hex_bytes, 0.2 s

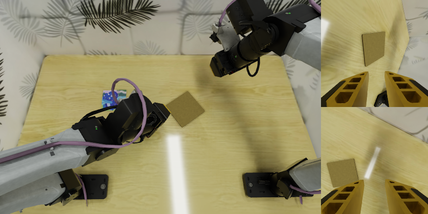R 190 483 329, -15 95 29, 89 0 46, 32. L 10 540 189, 60 66 45, 53 -75 40, 25. Camera 633, 1 93 37, 100 -1 0

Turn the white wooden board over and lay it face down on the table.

done
